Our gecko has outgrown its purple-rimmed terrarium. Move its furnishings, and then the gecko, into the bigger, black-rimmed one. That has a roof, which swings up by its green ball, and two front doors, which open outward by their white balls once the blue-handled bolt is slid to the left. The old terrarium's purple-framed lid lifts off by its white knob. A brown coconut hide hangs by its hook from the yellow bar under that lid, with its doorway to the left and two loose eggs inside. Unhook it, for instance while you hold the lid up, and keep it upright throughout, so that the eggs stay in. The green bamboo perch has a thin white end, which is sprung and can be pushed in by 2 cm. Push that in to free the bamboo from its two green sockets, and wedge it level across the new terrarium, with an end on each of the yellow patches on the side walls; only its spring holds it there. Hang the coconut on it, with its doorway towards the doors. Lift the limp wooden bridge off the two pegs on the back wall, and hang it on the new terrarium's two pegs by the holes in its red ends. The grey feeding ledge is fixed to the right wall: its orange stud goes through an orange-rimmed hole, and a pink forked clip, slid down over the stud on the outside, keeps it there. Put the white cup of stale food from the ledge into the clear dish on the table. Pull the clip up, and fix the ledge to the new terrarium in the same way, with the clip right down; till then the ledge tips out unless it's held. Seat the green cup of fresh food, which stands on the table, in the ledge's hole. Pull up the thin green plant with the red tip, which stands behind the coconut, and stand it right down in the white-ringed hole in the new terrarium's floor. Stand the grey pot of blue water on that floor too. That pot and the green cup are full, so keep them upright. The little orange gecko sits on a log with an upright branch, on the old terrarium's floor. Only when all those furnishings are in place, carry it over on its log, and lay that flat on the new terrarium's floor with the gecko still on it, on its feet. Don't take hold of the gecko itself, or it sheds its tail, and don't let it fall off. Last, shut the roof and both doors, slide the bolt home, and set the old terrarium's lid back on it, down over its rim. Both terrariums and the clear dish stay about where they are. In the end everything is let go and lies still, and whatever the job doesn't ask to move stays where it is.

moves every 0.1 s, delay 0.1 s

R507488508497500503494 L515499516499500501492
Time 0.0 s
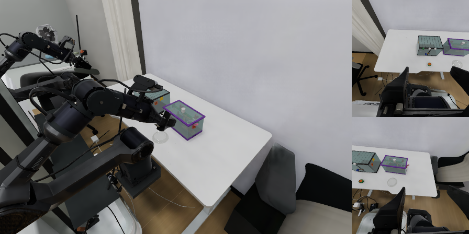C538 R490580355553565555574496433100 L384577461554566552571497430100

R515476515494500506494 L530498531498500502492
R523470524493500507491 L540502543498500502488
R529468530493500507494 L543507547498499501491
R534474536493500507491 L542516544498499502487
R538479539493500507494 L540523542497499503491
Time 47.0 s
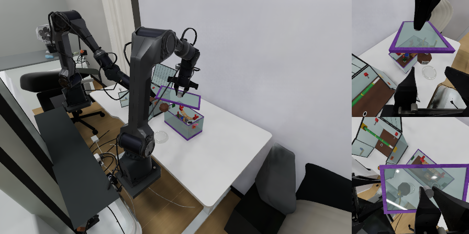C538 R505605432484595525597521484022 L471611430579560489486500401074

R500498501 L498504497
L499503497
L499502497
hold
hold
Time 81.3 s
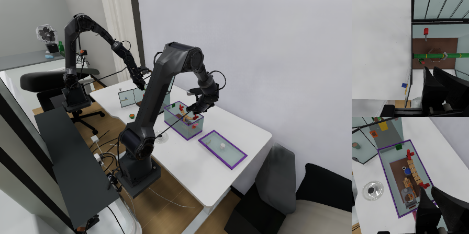C538 R527631430483583553595499532021 L446627494520596519569500427016

L548476463502513496500
L552487461502514495500
L554494461503515494500
L555498460503515494500
L556498460503515493500
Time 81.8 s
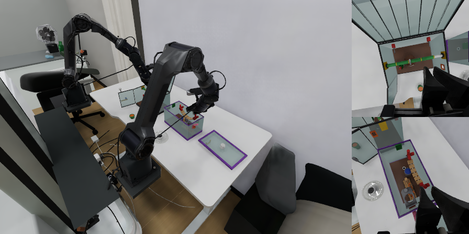C538 R527631430483583553595499532021 L465623478529594516552499415016

L558496461504515493500
L558496461504516493500
L558496460504516493500
L557498461503516493504
L557499462504516493500
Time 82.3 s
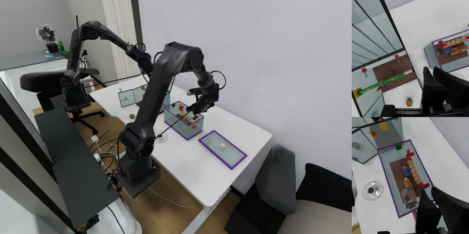C538 R527631430483583553595499532021 L488624462540591512533499405017

L553508473503511495500
L548515482502506497500
L534515490501503499500
L521510494
L511502495
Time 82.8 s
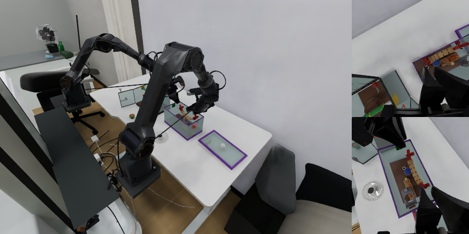C538 R527631430483583553595499532021 L504631456544589511523500403019

L507496496
L505494496
L504494496
L503495496
L503495496
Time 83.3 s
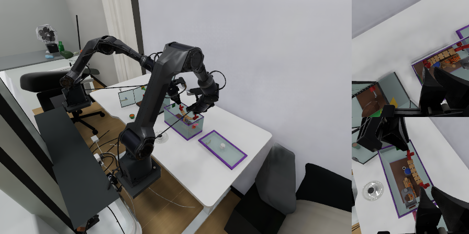C538 R527631430483583553595499532021 L505631456544589511523500403019

L503496497
L502497498
hold
hold
hold
